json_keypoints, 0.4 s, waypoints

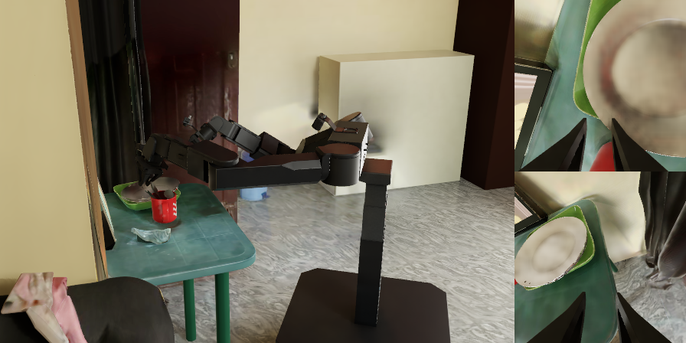R 755 -95 124, 60 53 -60, 39 -85 -36, 31. L 788 213 108, 42 -1 -91, -52 -82 -24, 25. Base. Camera -69 1862 813, 25 -91 -34, -97 -26 0
{"right": {"points": [682.9, -158.0, 196.0, 745.2, -73.2, 133.0, 764.7, -116.2, 114.8]}, "left": {"points": [737.3, 214.1, 216.5, 776.6, 194.8, 102.5, 800.0, 231.9, 113.2]}, "base": [0.0, 0.0, 0.000]}

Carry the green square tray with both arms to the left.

{"right": {"points": [788.4, -91.2, 170.7, 834.1, -5.8, 95.5, 844.6, -48.2, 70.6]}, "left": {"points": [783.1, 278.7, 206.7, 816.6, 244.2, 94.3, 825.4, 289.2, 92.6]}, "base": [0.0, 0.0, 0.001]}
